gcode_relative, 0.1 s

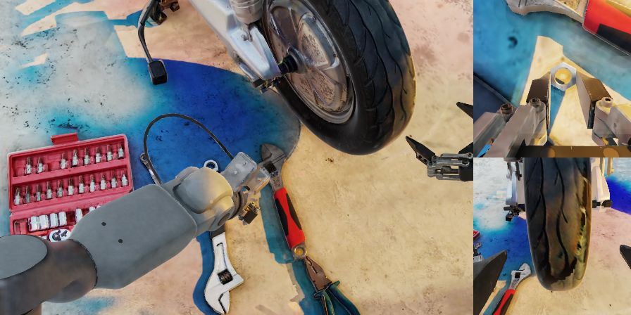R 449 -359 362, 84 34 -42, 38 -93 0, 101. L 488 -95 20, 23 -33 -92, -83 -56 -1, 22. Camera 103 12 1191, 38 -8 -92, -20 -98 0

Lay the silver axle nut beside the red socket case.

T1 G91 G1 X0.0 Y0.0 Z0.0 A0.0 B0.0 C0.0 S101.4
T2 G91 G1 X-2.9 Y8.3 Z14.8 A0.3 B0.2 C0.8 S0.0
